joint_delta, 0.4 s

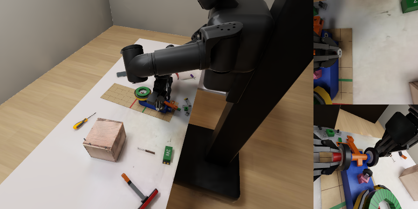R joints -13 -42 47 -101 -22 36 56, 246 -72 78, -28 74 -61, 86 -10 -50, 23. L joints -83 19 -121 -114 -101 -66 -16, 258 77 100, 4 1 -100, 99 -12 4, 13. Camera 57 743 851, 21 -65 -73, -95 -31 0

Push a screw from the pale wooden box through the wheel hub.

R500500500500500500500477 L495501504495509495494498
